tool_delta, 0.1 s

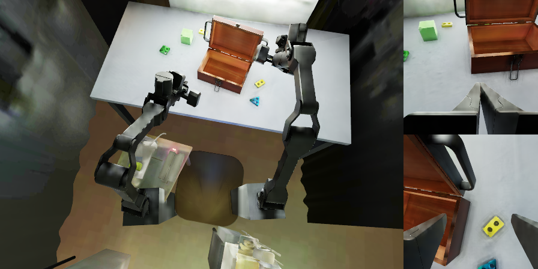R 279 753 556, -16 83 53, 94 29 -18, 71. L -66 773 467, 40 52 75, 88 0 -47, 0. Camera 902, 0 95 31, 100 0 0

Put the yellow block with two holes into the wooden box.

R488509505502493464499 L500498500501500500500
